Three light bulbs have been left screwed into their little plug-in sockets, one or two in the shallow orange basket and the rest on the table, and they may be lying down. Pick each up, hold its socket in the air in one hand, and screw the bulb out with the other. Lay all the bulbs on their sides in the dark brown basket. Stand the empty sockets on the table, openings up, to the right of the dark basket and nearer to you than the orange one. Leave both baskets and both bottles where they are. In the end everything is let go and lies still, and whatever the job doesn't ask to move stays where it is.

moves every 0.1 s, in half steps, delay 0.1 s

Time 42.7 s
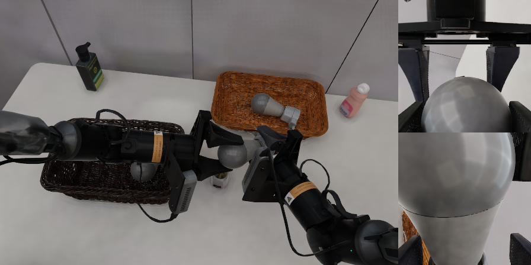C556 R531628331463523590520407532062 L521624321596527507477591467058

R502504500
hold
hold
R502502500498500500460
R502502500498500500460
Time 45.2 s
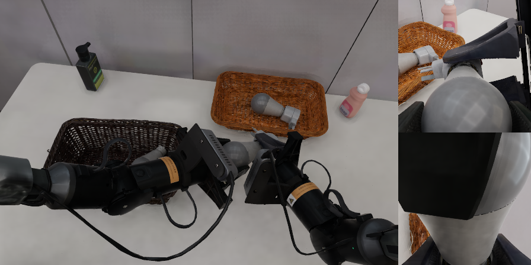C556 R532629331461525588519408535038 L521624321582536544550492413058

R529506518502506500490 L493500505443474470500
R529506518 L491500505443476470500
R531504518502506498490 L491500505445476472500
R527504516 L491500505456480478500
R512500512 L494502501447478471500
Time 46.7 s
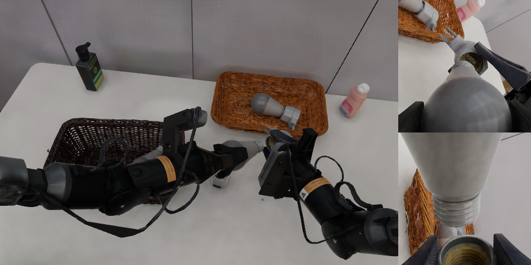C556 R539632335464525590521409534038 L520623321582536545553423465058

hold
hold
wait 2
R507510503496500503509 L483490492500500502509
R511518506493500505500 L464480487
R509528507488498512500 L441482494505500507500
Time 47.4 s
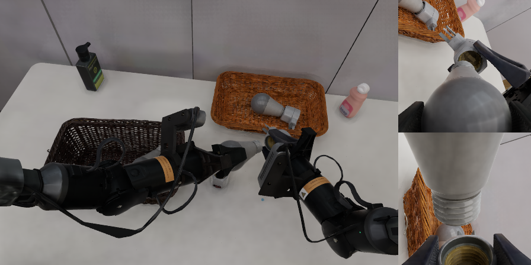C556 R539632335463525589520408535038 L518622321582536545553423465058

R505532503482498517500 L426488505508500511500
R500532500482498517500 L421496511508500513500
R497530496480498517500 L422508519510500517500
R497534494480498517500 L425518525511500519500
R497536494478498517500 L426522531511500523500
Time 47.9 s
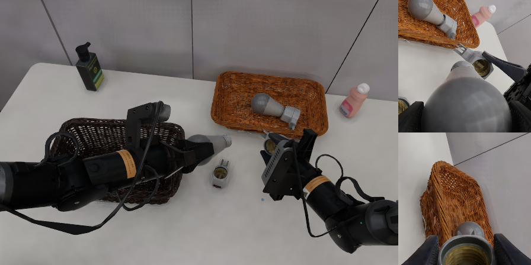C556 R539637336458530586528414543038 L502620323578540548559430461058

R499536494476498518500 L423526527511500523500
R499534492478498517500 L421526526512498525500
R499534492478498515500 L420528522510498525500
R501534490476498516500 L420528520510498525500
R501532492476498516500 L419530516508498525500
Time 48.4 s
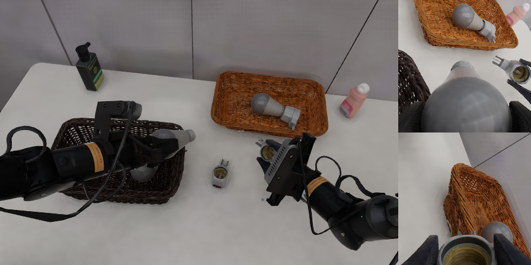C556 R538642335453535581537424554038 L485625329571548552570444456058

R501534490476498516500 L419530514508498525500
R501532490478498515500 L419532510506498525500
R503532490478498515500 L418532508506496525500
R503530490478498515500 L418534504504496526500
R503528490476498518500 L418538504502494526500
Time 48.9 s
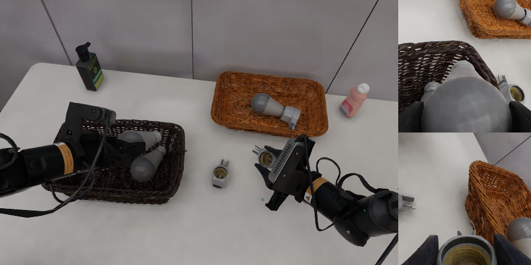C556 R538647333447539575543436564038 L468630331561556556579460454058

R502526488476498518500 L420542504500494526500
R502526488476498516500 L423544501500496528500
R502528486474498516500 L458558506495500519500
R502530484472498518500 L492572513491504509500
R504526485478498513500 L510562513490506503500
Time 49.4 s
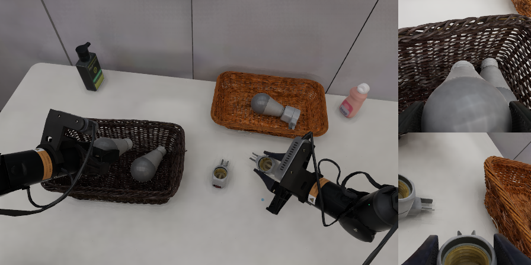C556 R537650332440542568548451573038 L454639332549565557586473457058

R502524484476498516500 L515562520494502501500
R502524484474498518500 L518568526
R502520486480498515500 L514552524
R500516484478498515500 L516540514496502501500
R495512480477498520500 L523534503490506499500
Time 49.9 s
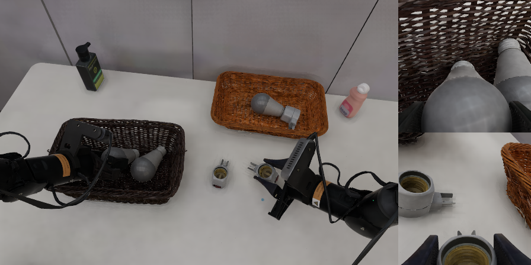C556 R538654329434545560551467580038 L455652335548569553586473457058

R493512477473498524500 L521530491480512503500
R492514475471496526500 L517528479475514506500
R492522475471496524500 L499532478471510512500
R493528477473496522500 L486532484474504518500
R495526479478498517500 L480530489480502517500
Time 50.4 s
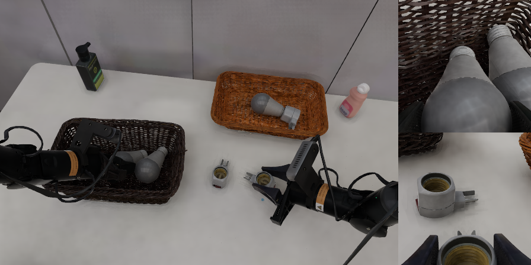C556 R536657325426544551552489585038 L459655333551575541583469453059

R496524486486500512500 L477524495486498516500
R499520492493500507500 L478520501490496514500
R499520494495500505500 L480516505494494511500
R499522494 L483514507495494509500
R501526492 L485512506497496508500
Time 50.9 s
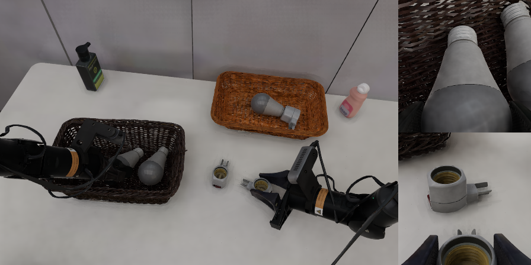C556 R535661323422541547551499586038 L457658332546581535585472454059

R501528492494500501500 L485510508497496508500
R503526492494500499500 L487510508497496507500
R503520493 L491508507497496505500
R503520493495502497500 L493508507
R503520493495502497500 L495508507
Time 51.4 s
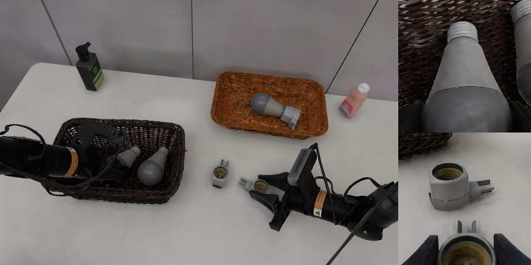C556 R535662323421540547551500586038 L455658333543583535586474455058

R503520493493500497500 L495506507
R503520492493500497500 L495508505
R503518493493500495500 L497506505
R503518493493502495500 L496506503
R503518493493502495500 L498504500
